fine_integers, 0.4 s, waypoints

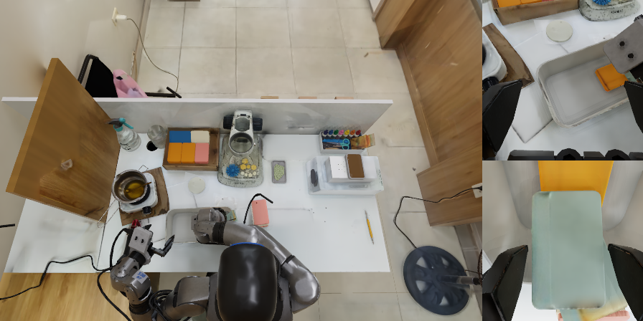R 201 80 61, 0 -24 -97, 100 6 -1, 64. L 158 272 185, 72 -34 -60, -37 -92 8, 82. Camera 67 27 1037, 37 -1 -93, 1 -100 1
20122,8016,6106,20323,21537,-2669,6356,15785,27153,18454,25753,-4463,12589,8169

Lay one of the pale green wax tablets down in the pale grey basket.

20172,7986,6104,20310,21543,-2665,4374,15781,27172,18459,25766,-4464,12591,8180
